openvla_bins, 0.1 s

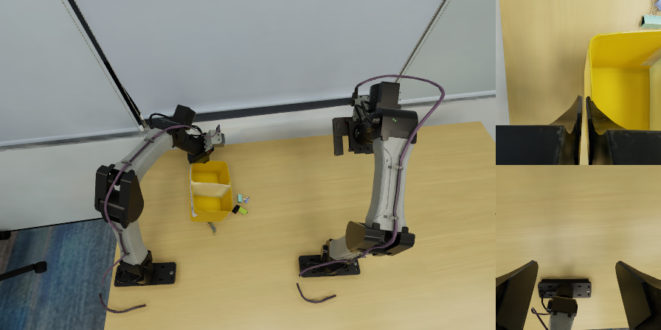R 303 -43 796, 0 3 100, 100 -5 0, 87. L -151 -18 1011, 60 32 73, 15 86 -49, 4. Camera 998, -1 -50 -87

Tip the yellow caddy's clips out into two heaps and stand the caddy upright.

128 128 128 128 128 128 255 127 129 129 128 128 128 0
